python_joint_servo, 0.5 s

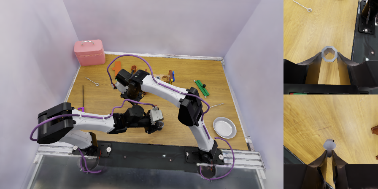R joints 59 128 120 -67 -1 -5, 238 89 101, 11 23 -97, 90 -44 0, 11. L joints -68 76 27 28 9 3, 124 -53 108, 21 -91 -35, -98 -22 0, 37. Camera -171 36 843, 54 2 -84, 6 -100 2
right.servo_j([1.026, 2.231, 2.089, -1.176, -0.012, -0.093])
right.gripper.move(0.011)
left.servo_j([-1.181, 1.324, 0.479, 0.492, 0.162, 0.056])
left.gripper.move(0.037)

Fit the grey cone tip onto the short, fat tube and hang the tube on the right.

right.servo_j([0.949, 1.919, 1.908, -1.016, -0.124, -0.124])
right.gripper.move(0.000)
left.gripper.move(0.000)
